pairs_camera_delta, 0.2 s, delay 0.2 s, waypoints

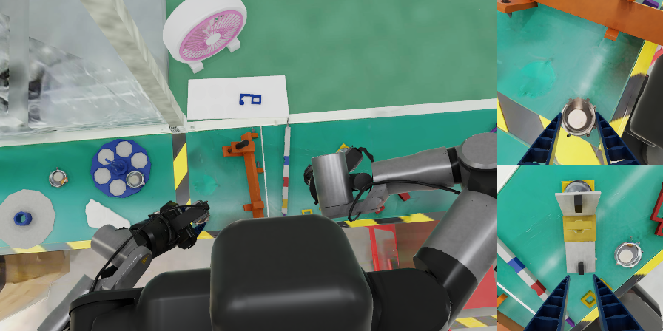R 192 56 1079, 11 3 99, 77 63 -11, 30. L -136 138 1122, 48 -18 86, 55 82 -13, 44. Camera 1147, 0 -17 -99

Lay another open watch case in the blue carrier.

R: position x=+0 y=+0 z=+0 rotation rx=-0.2 ry=-0.1 rz=+0.0 grip=-1 | L: position x=+0 y=-3 z=-20 rotation rx=-0.6 ry=-0.1 rz=+0.0 grip=-44
